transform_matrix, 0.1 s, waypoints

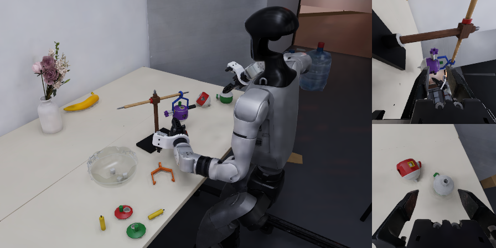R 284 -345 83, 67 -15 -72, -20 -98 2, 80. L 311 70 106, 71 -69 13, -18 0 98, 32. Camera -264 889 718, 46 -72 -52, -84 -54 0
right matrix: 0.712 -0.195 0.674 0.284 -0.128 -0.981 -0.148 -0.345 0.690 0.019 -0.723 0.083; gripper: 0.080
left matrix: 0.681 -0.183 0.709 0.311 0.722 0.004 -0.692 0.070 0.124 0.983 0.135 0.106; gripper: 0.032

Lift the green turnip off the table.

right matrix: 0.709 -0.210 0.673 0.281 -0.137 -0.978 -0.160 -0.358 0.691 0.021 -0.722 0.079; gripper: 0.081
left matrix: 0.682 -0.189 0.706 0.312 0.719 0.001 -0.695 0.070 0.130 0.982 0.137 0.106
